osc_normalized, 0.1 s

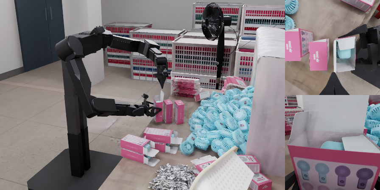R 453 90 110, 75 66 -2, 66 -75 -1, 78. L 473 123 244, 15 -26 -95, -86 -51 0, 0. Camera 978 -1671 866, -32 88 -34, 94 34 0

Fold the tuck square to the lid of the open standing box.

[0.000, 0.000, 0.000, 0.000, 0.000, 0.000, -0.51, 0.010, 0.021, -0.042, -0.041, -0.019, -0.003, 1.00]
